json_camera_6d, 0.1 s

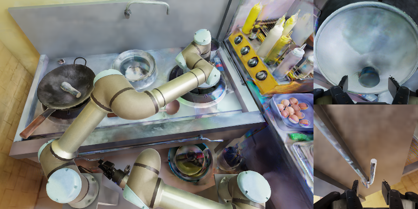R -337 359 1025, -86 -44 28, -21 78 59, 44. L 299 -241 1075, 29 22 93, -72 -59 36, 72. Camera 944, 1 -53 -85
{"right": {"position": [-0.337, 0.359, 1.025], "rotation": [0.472, -0.443, 0.762, -0.211, 0.783, 0.586], "gripper": 0.044}, "left": {"position": [0.299, -0.241, 1.075], "rotation": [-0.634, 0.774, 0.008, -0.719, -0.593, 0.363], "gripper": 0.072}}

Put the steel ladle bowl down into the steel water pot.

{"right": {"position": [-0.337, 0.359, 1.025], "rotation": [0.472, -0.445, 0.761, -0.210, 0.782, 0.587], "gripper": 0.044}, "left": {"position": [0.298, -0.250, 1.056], "rotation": [-0.632, 0.775, 0.012, -0.719, -0.592, 0.364], "gripper": 0.072}}
